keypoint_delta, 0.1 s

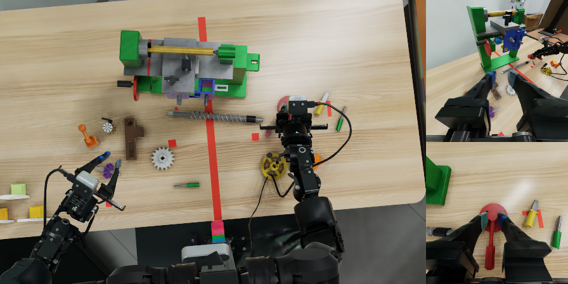R 199 1448 212, -1 71 71, 100 0 1, 17. L -222 1247 67, 51 27 82, 85 0 -52, 23. Camera 1470, 0 100 8, 100 0 0

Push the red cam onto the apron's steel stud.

R500500500517500500483500500 L500500500504500498497500502
